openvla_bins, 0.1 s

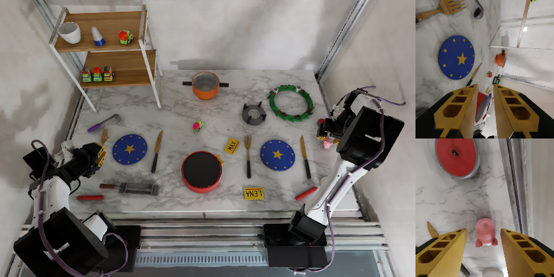R 494 4 955, -1 50 87, 95 28 -15, 49. L -360 41 796, 40 -46 79, 22 -79 -57, 21. Camera 850, 1 -50 -86

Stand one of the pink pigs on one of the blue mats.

128 128 128 128 128 128 138 128 128 128 128 128 128 61
